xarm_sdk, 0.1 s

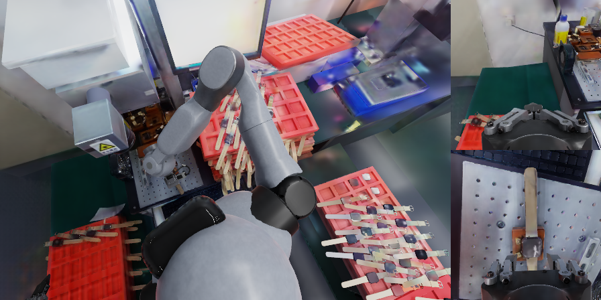R 429 -14 278, 31 1 -95, 12 99 5, 50. L 296 449 460, 73 -32 -60, -39 -92 1, 0. Camera 25 -31 1166, 31 -25 -92, -65 -76 -1
right.set_servo_cartesian([428.9, -14.2, 277.6, 176.9, 18.0, 172.1])
right.set_gripper_position(478)
left.set_servo_cartesian([296.0, 449.4, 460.1, 178.9, -52.9, -22.0])
left.set_gripper_position(0)

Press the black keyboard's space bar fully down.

right.set_servo_cartesian([426.6, -13.7, 283.2, 176.9, 17.9, 172.2])
right.set_gripper_position(479)
left.set_servo_cartesian([296.0, 449.2, 460.3, 178.7, -52.9, -21.9])
